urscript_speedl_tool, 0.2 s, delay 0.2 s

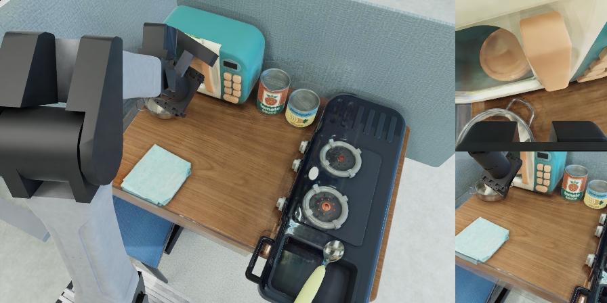R -106 590 469, 23 79 56, 81 16 -56, 6. Camera 607, 0 86 52, 100 0 0

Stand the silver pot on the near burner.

speedl(in_tool([0.036, 0.126, -0.102, -0.31, 0.09, 0.38]), a=5)
rq_move(255)
